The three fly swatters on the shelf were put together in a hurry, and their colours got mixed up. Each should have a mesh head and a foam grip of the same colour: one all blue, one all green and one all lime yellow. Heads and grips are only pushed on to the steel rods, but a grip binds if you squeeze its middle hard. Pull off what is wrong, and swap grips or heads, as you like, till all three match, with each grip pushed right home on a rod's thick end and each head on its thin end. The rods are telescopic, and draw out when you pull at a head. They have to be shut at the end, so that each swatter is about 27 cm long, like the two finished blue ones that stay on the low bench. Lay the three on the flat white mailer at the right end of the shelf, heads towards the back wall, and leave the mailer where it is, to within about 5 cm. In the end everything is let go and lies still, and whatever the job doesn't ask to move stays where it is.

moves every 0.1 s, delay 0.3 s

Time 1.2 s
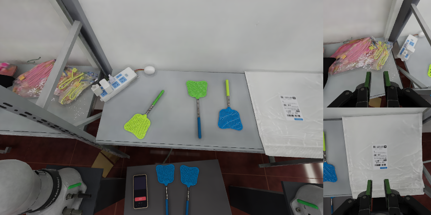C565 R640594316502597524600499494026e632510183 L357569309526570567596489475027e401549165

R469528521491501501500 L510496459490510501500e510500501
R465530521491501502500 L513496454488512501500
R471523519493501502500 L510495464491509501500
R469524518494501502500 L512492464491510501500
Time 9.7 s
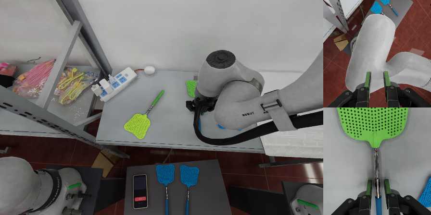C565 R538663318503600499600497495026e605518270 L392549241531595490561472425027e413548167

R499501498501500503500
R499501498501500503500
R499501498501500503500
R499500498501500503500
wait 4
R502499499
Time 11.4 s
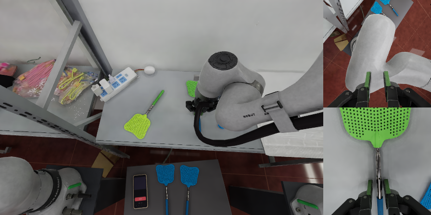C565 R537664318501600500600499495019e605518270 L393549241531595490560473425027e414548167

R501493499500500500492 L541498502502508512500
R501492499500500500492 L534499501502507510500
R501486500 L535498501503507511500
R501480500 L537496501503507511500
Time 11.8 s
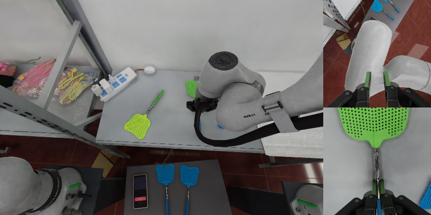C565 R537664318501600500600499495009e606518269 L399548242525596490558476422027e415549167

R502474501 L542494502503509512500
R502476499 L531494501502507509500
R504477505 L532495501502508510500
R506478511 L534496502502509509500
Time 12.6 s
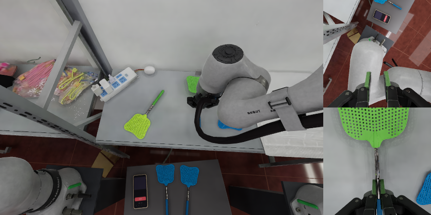C565 R537658321499600502600501493009e607515267 L424547244501600492548493413027e422554167

R500496526498499498492 L526518510503514504500
R498500521497499498492 L524525512502515501500
R497502516497499498492 L519526513502514500500e469500491
R497502511497499499492 L514535514501515498500e463503490
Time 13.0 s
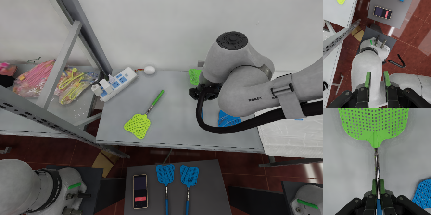C565 R539654329499600504600501493009e609515268 L436551244490599494536498407027e422555167

R497501507497499499492 L510541515501516496500
R498500505497498499492 L509546515500517495500
R498499504497498499492 L510549517500515494500e458506491
R498499504497498498492 L511550518500513494500e460505493
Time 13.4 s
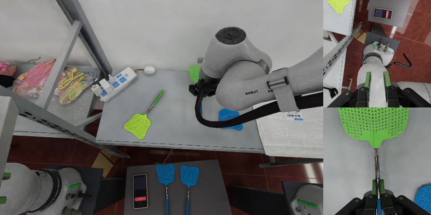C565 R539655333499600504600501492009e609517270 L442558247488599495523498403027e417556165

R498499504497499498492 L513550519501512493500
R498499503497499498492 L516548519501509493500
R498499503497499499492 L520545521502506493500e474498499
R498499503497499499492 L522543523502503493500e478495500
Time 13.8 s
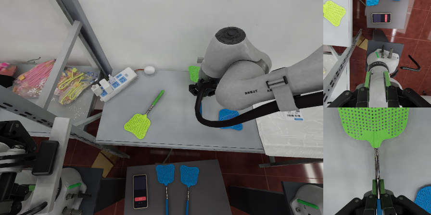C565 R539655333499600503600501492009e609517270 L446570250492600495510496401027e408557163

R498499503497499499492 L525540524502500493500
R498499503497499499492 L529537523501497493500
R498499503497499499492 L532535524501495493500
R498499503497499499492 L524525518501495495500e493482505
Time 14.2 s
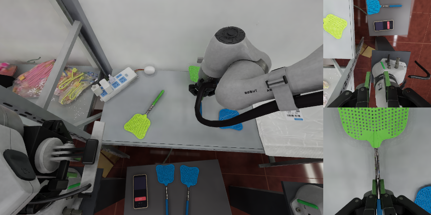C565 R539655333499600503600501492009e609517270 L452583255498600496503496400027e403557162

R498499503 L525524519501493495500e496480506
R497500502 L529523520501492494500
R498500500 L535527522501490493500
R498500499 L528523517500492495500
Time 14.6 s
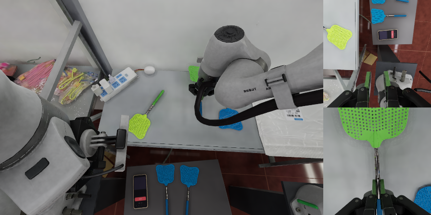C565 R539655334500600502600500492009e609517270 L460592261504600497506497400027e403556163

R499500497 L528523519500491495500
R499499497 L530523522501491495500
R499499497 L534526526501489494500
R499499497 L527521522501491495500
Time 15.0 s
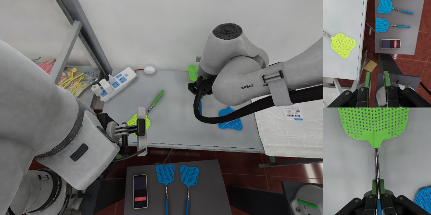C565 R539655335500600501600500493009e608518271 L468598265509600498512497401027e405554164

R499499497 L528522522501491495500e518484510
R499499497 L531522522501490494500
R499499498 L536525523501489494500
L530520518501491495500
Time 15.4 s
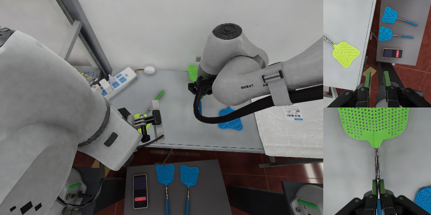C565 R539655335500600501600500493009e608518271 L477606271515599500520497402027e411551165

L531519520501491495500
L534519521501491495500
L539523524501490494500
L532518519501492495500
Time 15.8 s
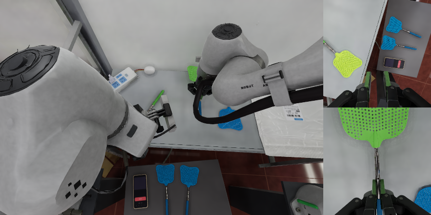C565 R539655334500600501600500493009e608518271 L484613276520598503528497404027e417550167

L531520519501490496500
L532522519501488497500
L532522518501488497500e525491516
L530526517500487499500e527494516
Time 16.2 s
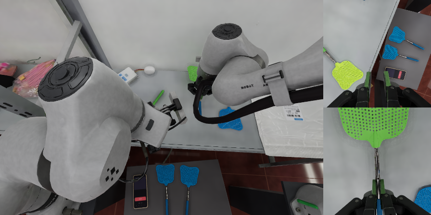C565 R539655334500600501600500493009e608518271 L493620281524597506536497407027e424549170

L526525515500486500500
L523522513500487500500
L519519511500488501500
L516516508500489502500
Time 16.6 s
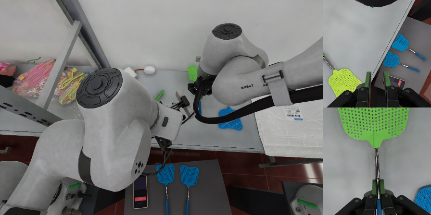C565 R539655334500600501600500493009e608518271 L499627285524597509544497410027e431550172

L513513507500490502500
L511510506500491501500
L508508505501492502500
L506507505501492502500
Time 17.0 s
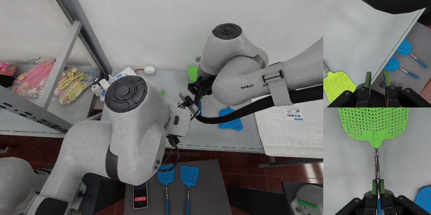C565 R539655334500600501600500493009e608518271 L503635288520597510555497417027e437551175

L505507504501493503500
L504505505502494503500
L503504505502495503500
L502502506502495503500
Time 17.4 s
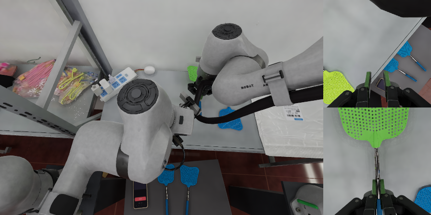C565 R539655334500600501600500493009e608518271 L504638288517598509561497421027e440552176

L501501506502496503500
L501499506503497503500
L501498506503498503500
L502497505503499502500
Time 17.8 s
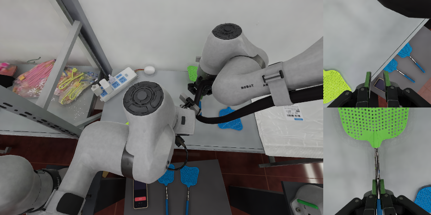C565 R539655334500600501600500493009e608518271 L504640287516598509564497423027e441553177

L502497505503499502500
L502497506503499502500
L501497506503499502500
L501498506503499502500
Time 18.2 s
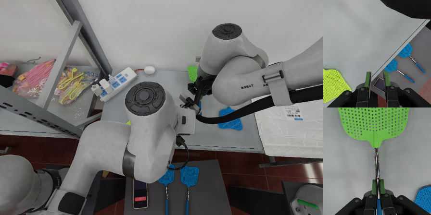C565 R539655334500600501600500493009e608518271 L504640287515599509565497424027e441553177

L501498506503499502500
L501498506503499502500
L501497506503499502500
L501497506503499502500
L502497505503499501500
L502497505
L501498505
L501498505
L501498504
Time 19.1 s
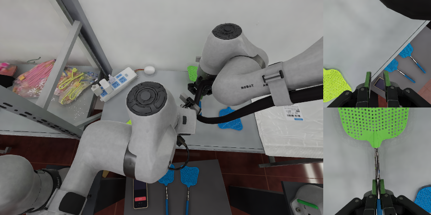C565 R539655334500600501600500493009e608518271 L504640288514599509565498424027e441553177

L501498504
L501498504
L501498504
L501498504
L501498503
L501499502
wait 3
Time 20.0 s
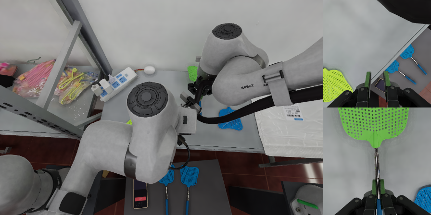C565 R539655334500600501600500493009e608518271 L505640288514598511566499425027e441553177

hold
R501500503
R501500505
R501500513
R501500520
R500500527
R498502533
R497504535
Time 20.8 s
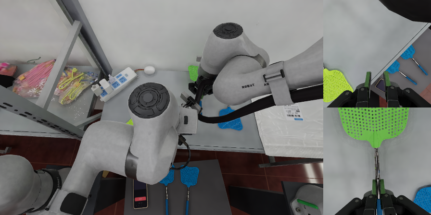C565 R540654335500600501600500492009e609518271 L505640289513598512566500425027e441553177

R495506539
R495506538501498501492
R495506537501498501492
R495507534501497501492
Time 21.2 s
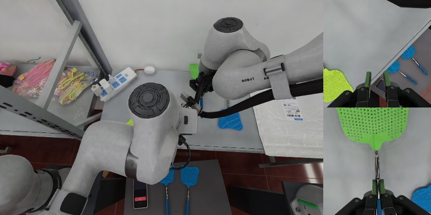C565 R541653338502600500600498491009e609518272 L505640289513598512566500425027e441553177

R495506533502497502492
R495506533502497502492
R494506531502498501492
R494506530502498501492
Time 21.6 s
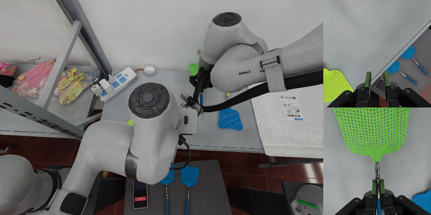C565 R541653343502600499600498491009e609520274 L505640289513598512566500425027e441553177

R494506527502498501492
R494506526502497501492
R494506525502497501492
R494506525502497501492
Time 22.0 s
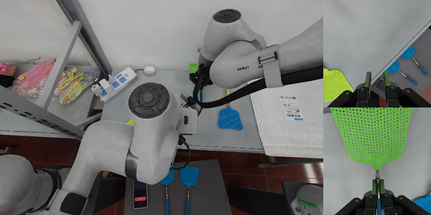C565 R541653346501600499600499491009e609521276 L505640289513598512566500425027e441553177

R494506525502497501492
R494506525502497502492
R494506525502498502492
R494506525502498502492
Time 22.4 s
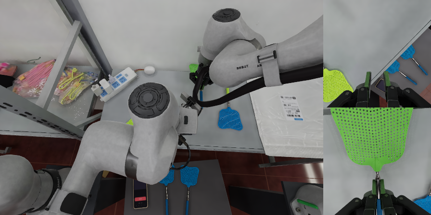C565 R542653347502600499600498491009e609522276 L505640289513598512566500425027e441553177

R494505525502498502492
R494505525502498502492
R494505525502498502492
R493505517502498502492
R493505509502498502492
R491506494502501502492
R490506479502504502492
R490506478502505502492
R490505471503511501492
R490503469503517501492
R491503467503523501492
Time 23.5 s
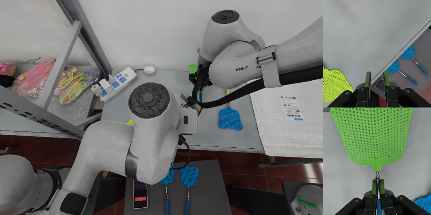C565 R541654344502600499599498489009e608522276 L505640289513598512566500425027e441553177

R492503466503526502492
R493503466503527502492 L501501501501501499500
R493503467503528501492 L502502502502502497500
R493503467503528501492 L505505504505504493500
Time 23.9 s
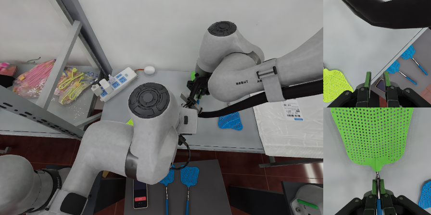C565 R538655334502600498596497473009e607519272 L505640289513598512566500425027e441553177

R493503467503528501492 L508508506507507489500
R492503468503527502492 L509511507509509486500
R493503471503525502492 L508511508510510486500
R494502479503520502492 L505508508510508488500
